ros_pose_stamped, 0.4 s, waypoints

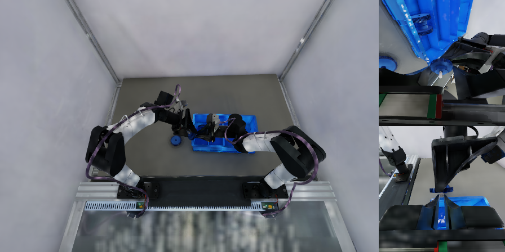R 243 11 141, 9 99 -9, 100 -10 -1, 12. L 251 42 151, -4 -80 -60, -12 -59 80, 61. Camera -103 19 855, 48 4 -87, 0 -100 -4
right_pose: {position: {x: 0.2426, y: 0.0107, z: 0.1415}, orientation: {x: -0.547, y: -0.494, z: -0.498, w: 0.456}}
right_gripper: {position: 0.0118}
left_pose: {position: {x: 0.2515, y: 0.0419, z: 0.1508}, orientation: {x: 0.892, y: -0.064, z: 0.007, w: 0.448}}
left_gripper: {position: 0.0613}

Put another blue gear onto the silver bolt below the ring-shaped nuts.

right_pose: {position: {x: 0.2410, y: 0.0106, z: 0.1381}, orientation: {x: -0.549, y: -0.497, z: -0.491, w: 0.458}}
right_gripper: {position: 0.0000}
left_pose: {position: {x: 0.2500, y: 0.0359, z: 0.1401}, orientation: {x: 0.890, y: -0.069, z: 0.001, w: 0.451}}
left_gripper: {position: 0.0206}
